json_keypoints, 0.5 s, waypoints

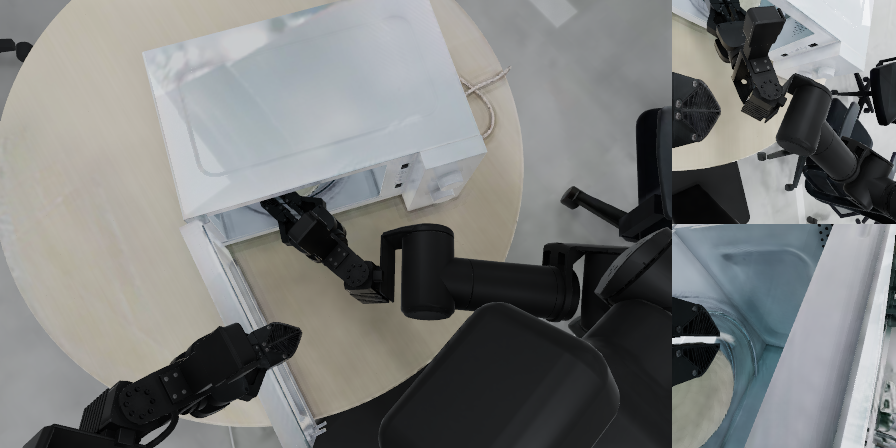R 478 -65 115, 93 3 -36, 9 -98 16, 7. L 253 71 313, -15 -69 -71, -98 21 0, 0. Camera 184 55 1097, 17 -16 -97, -67 -74 0
{"right": {"points": [365.6, -68.1, 157.7, 476.3, -51.2, 112.4, 478.8, -78.2, 116.7]}, "left": {"points": [271.8, 153.4, 398.1, 243.7, 72.6, 313.3, 263.3, 68.4, 313.2]}}

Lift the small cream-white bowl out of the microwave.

{"right": {"points": [258.8, -83.0, 164.6, 353.9, -25.1, 118.7, 363.8, -42.3, 121.8]}, "left": {"points": [287.4, 140.3, 398.3, 256.0, 60.2, 312.8, 290.7, 55.4, 311.7]}}
